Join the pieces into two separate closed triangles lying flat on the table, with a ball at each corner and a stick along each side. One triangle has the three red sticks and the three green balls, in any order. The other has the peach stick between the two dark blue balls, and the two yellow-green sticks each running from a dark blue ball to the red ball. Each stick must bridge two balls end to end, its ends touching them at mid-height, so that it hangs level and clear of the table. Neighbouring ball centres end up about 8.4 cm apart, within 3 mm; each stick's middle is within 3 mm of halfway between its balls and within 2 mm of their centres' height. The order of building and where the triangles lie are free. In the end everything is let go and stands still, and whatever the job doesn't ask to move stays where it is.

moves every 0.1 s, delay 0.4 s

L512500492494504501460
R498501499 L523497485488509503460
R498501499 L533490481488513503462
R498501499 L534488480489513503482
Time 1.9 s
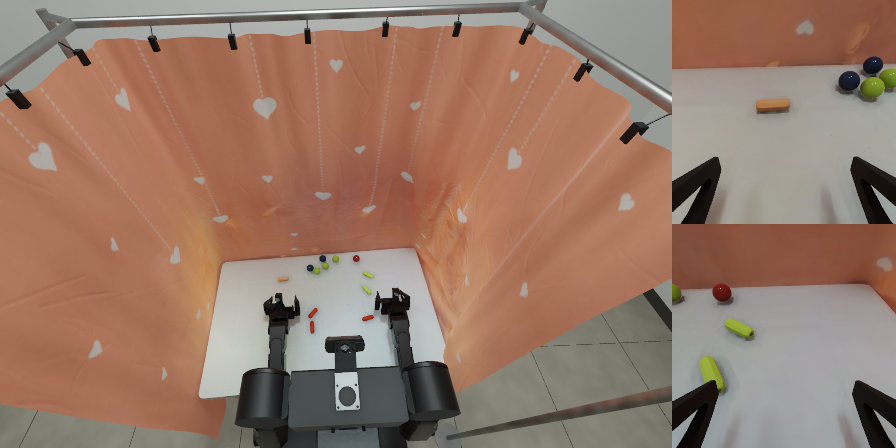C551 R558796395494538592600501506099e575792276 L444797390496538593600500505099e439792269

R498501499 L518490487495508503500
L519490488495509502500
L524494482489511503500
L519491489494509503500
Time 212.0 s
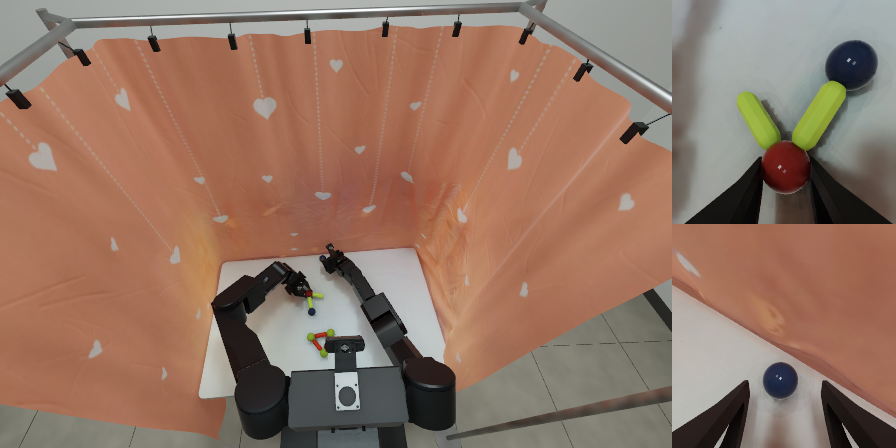C551 R486799443446551567577500563052e557767347 L470808397560577479434533433033e410728352

R496511501
R497511502
R497512502 L499499500
R497511503
R497511502e497490509 L499498500
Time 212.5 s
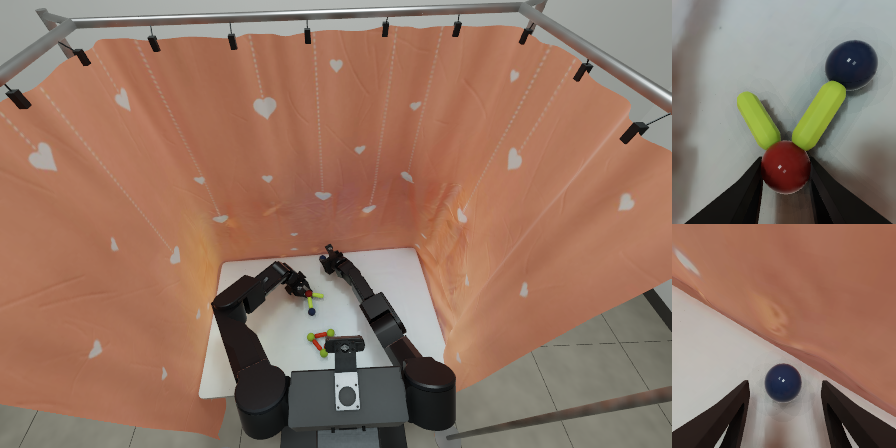C551 R485801443445550567577500563052e556766348 L470808397560577479434533433033e410728352

R498510503e498490509
R500509503
R503508503
R500506500
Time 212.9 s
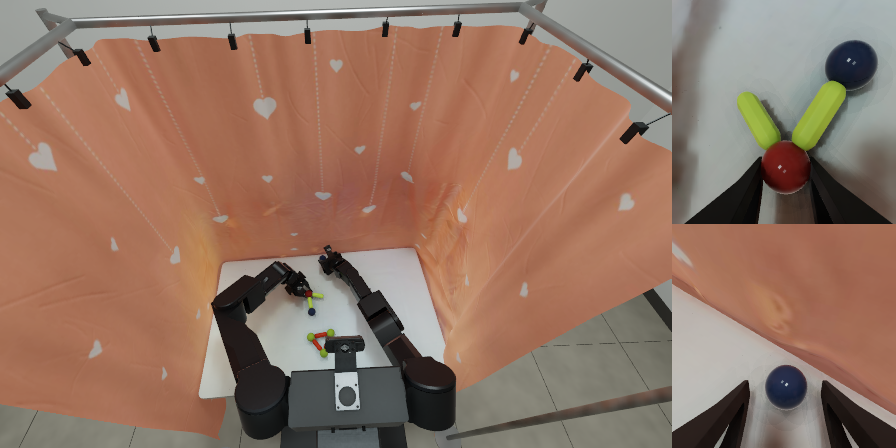C551 R483804444445550567577500563052e553764350 L470808397560577479434533433033e410728352

R499503499
hold
hold
hold
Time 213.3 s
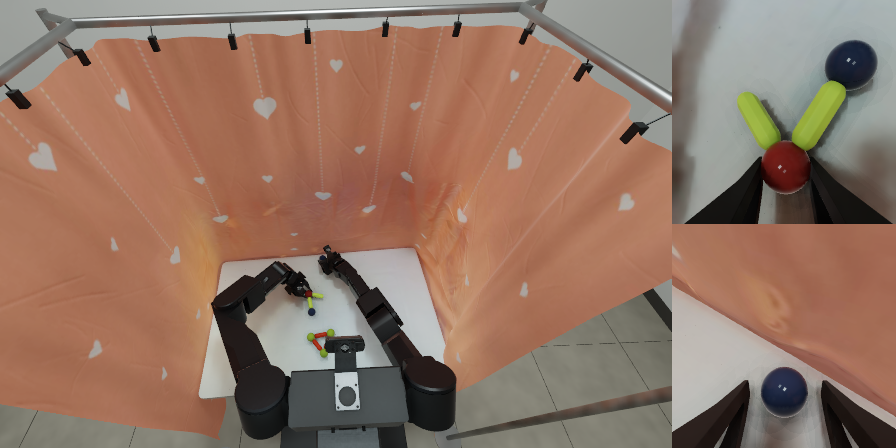C551 R483806445446551567578500563052e552761352 L470808397560577479434533433033e410728352

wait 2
R500500500500500500473
R500500500500500500473
R500500500500500500484
R500500500500500500493
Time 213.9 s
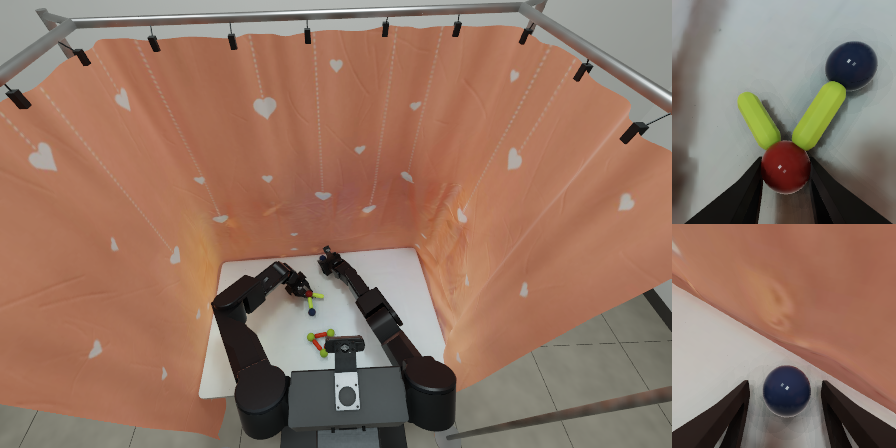C551 R483807445446551567578500563052e552761352 L471808397560577479433533433033e410728352

R500500500500500500493
R500500500500500500493
R503490497500497500490
R505480493500494500490
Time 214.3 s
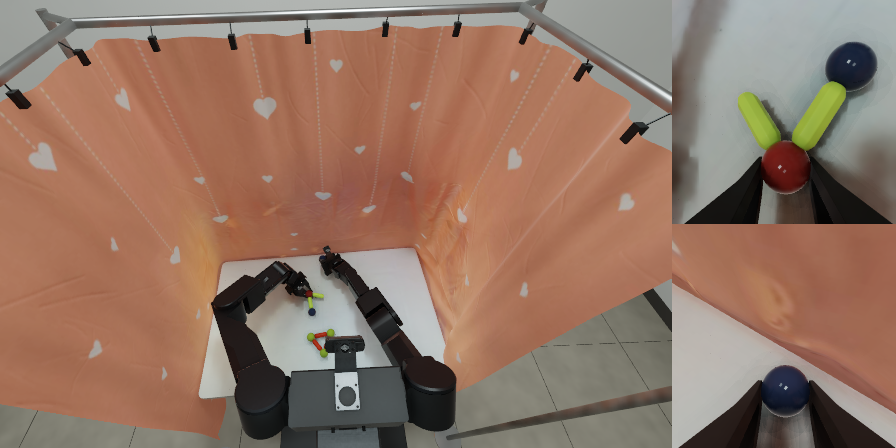C551 R483807445446551567578500563033e553761352 L471807397560577479433533433033e410727352

R507475494503488502490
R511481493503484502490
R515490493501483500490
R513485495501483500490e523477516
R514487495501484499490
R515494489502482498490
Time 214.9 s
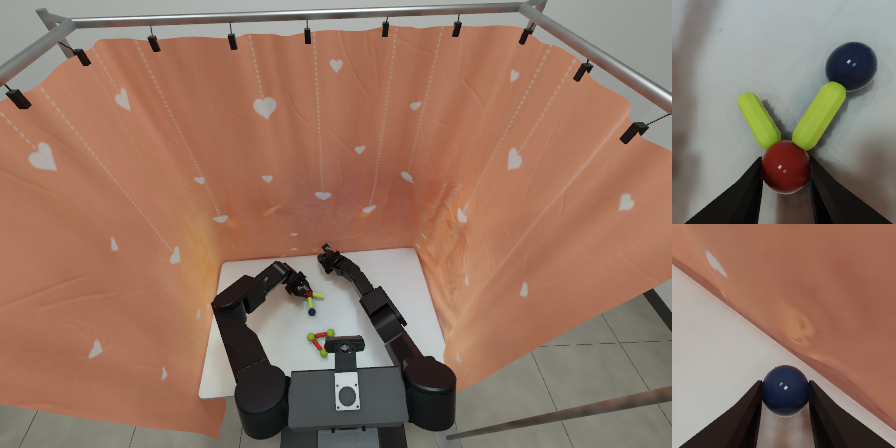C551 R481800441436550558567500574033e557761353 L471807397560577479433533433033e410727352

R516501485500483499490
R517504485500483498490
R516503485500483498490
R516503484500484498490
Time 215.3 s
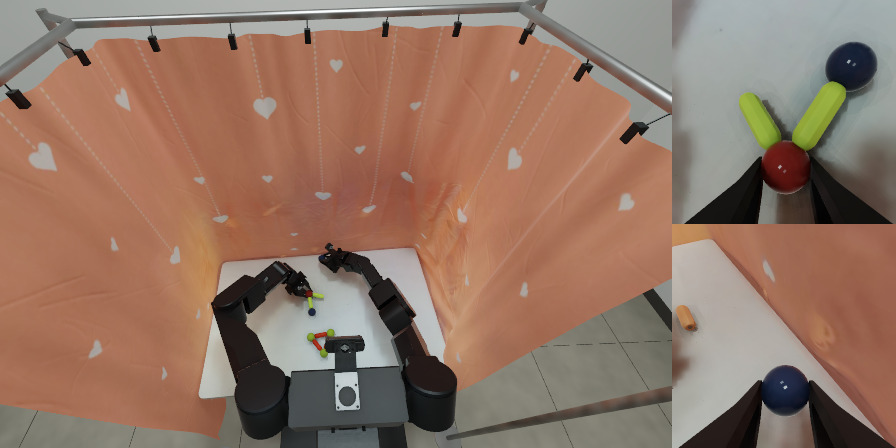C551 R482794436421548538543499590033e564753358 L471807397560577479433533433033e410727352

R515504481500484498490
R516506477500483498490
R517505476500483498490
R516503475501482498490
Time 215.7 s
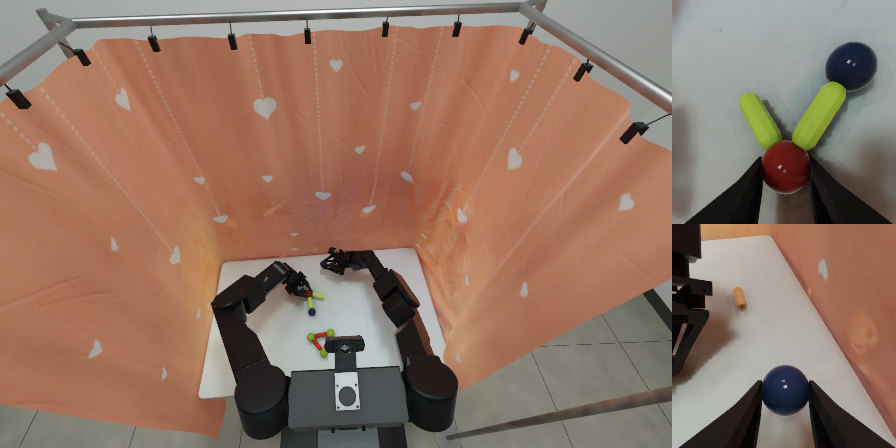C551 R485793428413547515516498599033e565745363 L471807397560577479433533433033e410727352

R516503471501482498490
R515502466501482498490
R509500476502488500490
R505504474501489501490
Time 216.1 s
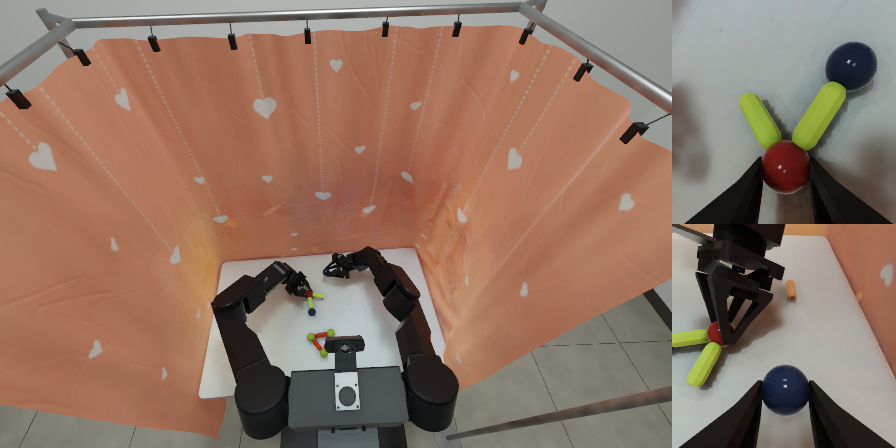C551 R489794417412547492489497599033e565737367 L471807397560577479433533433033e410727352

R503508466500486501490
R504511465500486500490
R503518471500490500490
R501522477500494500490
